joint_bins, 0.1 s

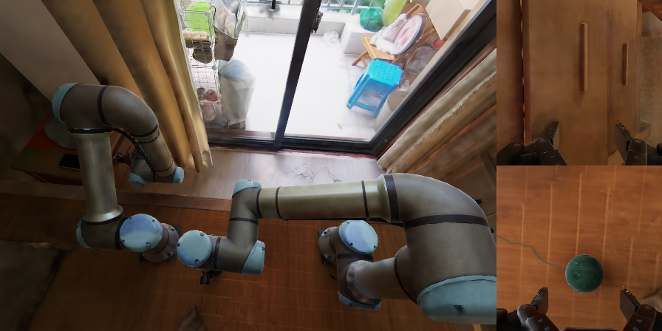R joints 174 -86 113 -117 -91 -5, -81 129 504, 0 0 -100, -100 0 0, 81. L joints 87 -46 139 -189 -45 -171, 406 658 259, 12 70 -71, -11 -70 -71, 64. Camera -163 21 1349, 47 -1 -88, 1 -100 2

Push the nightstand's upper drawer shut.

128 128 128 128 128 128 234 129 128 128 128 128 129 186
